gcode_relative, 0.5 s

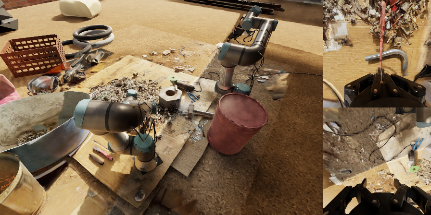R 372 -669 430, 47 -2 -88, 1 100 -1, 88. L 259 439 50, -10 25 -96, -93 -38 0, 6. Camera -548 702 1042, 60 -41 -68, -56 -83 0

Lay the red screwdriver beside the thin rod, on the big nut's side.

T2 G91 G1 X-10.3 Y26.4 Z3.2 A1.1 B0.4 C0.0 S0.0
